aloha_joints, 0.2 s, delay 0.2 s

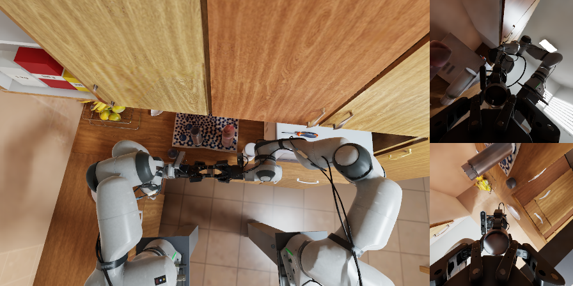R joints -29 82 39 -117 83 141 -61, 374 80 268, 8 98 -18, -63 -9 -77, 59. L joints 11 82 -2 -99 -74 82 141, 374 81 269, -8 -98 17, -77 17 62, 58. Camera 204 63 1457, 26 -1 -96, -3 -100 0
[0.197, 1.424, -0.036, -1.734, -1.295, 1.440, 2.457, 0.65, -0.503, 1.432, 0.674, -2.049, 1.442, 2.457, -1.059, 0.66]

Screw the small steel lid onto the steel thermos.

[0.195, 1.418, -0.035, -1.740, -1.295, 1.448, 2.464, 1.00, -0.492, 1.421, 0.668, -2.051, 1.457, 2.443, -1.061, 0.21]
